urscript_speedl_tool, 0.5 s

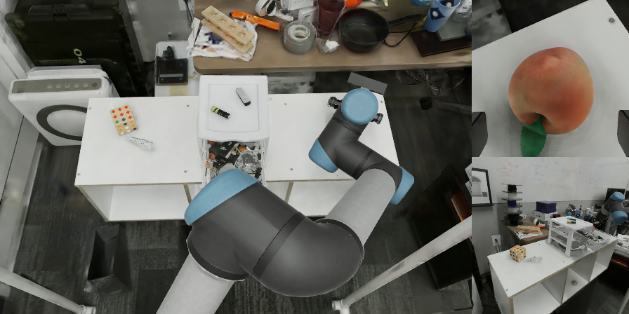R 326 965 647, 23 83 51, 91 0 -41, 85. Camera 1053, 0 89 46, 100 0 0

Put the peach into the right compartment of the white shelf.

speedl(in_tool([-0.001, 0.001, 0.055, -0.03, 0.02, 0.03]), a=5)
rq_move(1)
